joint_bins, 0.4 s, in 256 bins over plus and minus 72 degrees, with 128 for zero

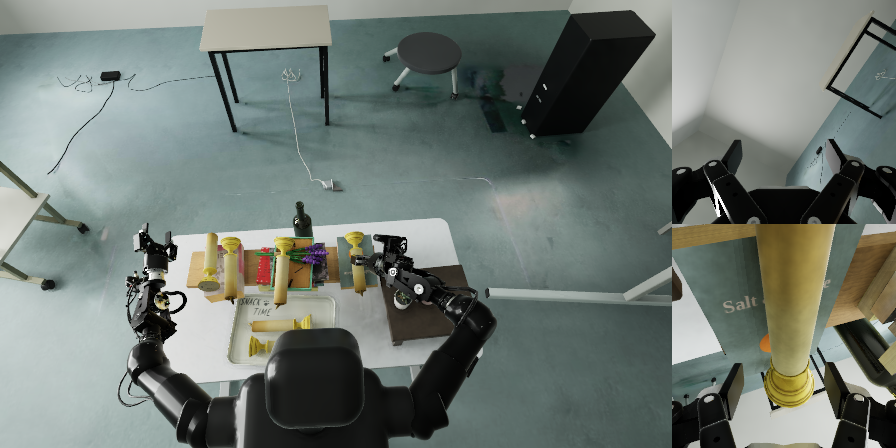R joints 78 -39 4 83 -44 21 -30, 507 -171 211, 57 31 -76, -6 94 34, 69. L joints -45 37 -32 -32 -19 -24 -22, 605 522 303, 99 13 10, 14 -45 -88, 87. Camera -82 -48 1383, 53 -2 -85, -4 -100 0

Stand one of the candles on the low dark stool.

126 133 127 124 126 125 129 197 128 128 128 128 128 128 128 255
